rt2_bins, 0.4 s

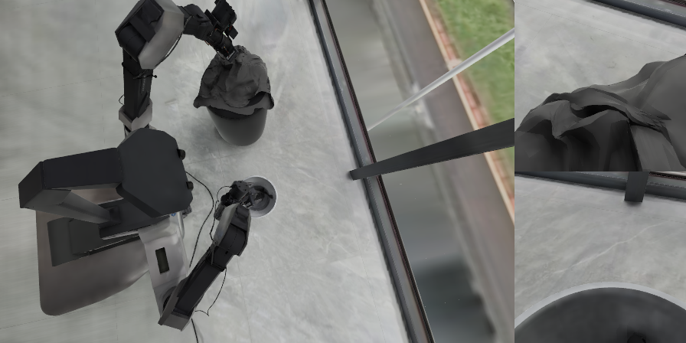R 340 -46 322, 66 3 -75, 11 -99 5, 79. L 427 508 539, 44 17 -88, 32 -95 -2, 0. Camera 331 -94 1205, 5 16 -99, 95 -31 0

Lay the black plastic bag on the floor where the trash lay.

0 129 148 146 115 122 183 40 125 103 128 128 128 129 255
